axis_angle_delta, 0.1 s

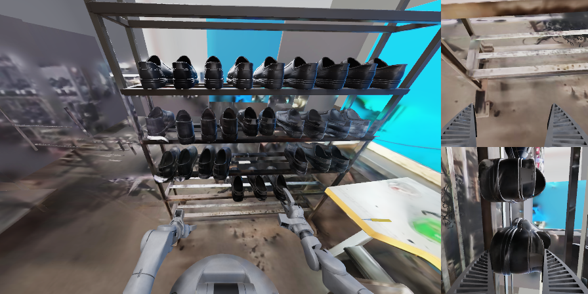R 554 -380 -136, 99 -4 -16, 16 -1 99, 84. L 438 234 -281, 52 0 -86, -1 -100 -1, 119. Base. Camera 44 25 559, 84 0 -54, 0 -100 1

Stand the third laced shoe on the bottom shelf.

right position: 0.3 -0.1 -0.3; gripper: 4.4
left position: 0.0 0.0 0.0
base: 0.0 0.0 0.0
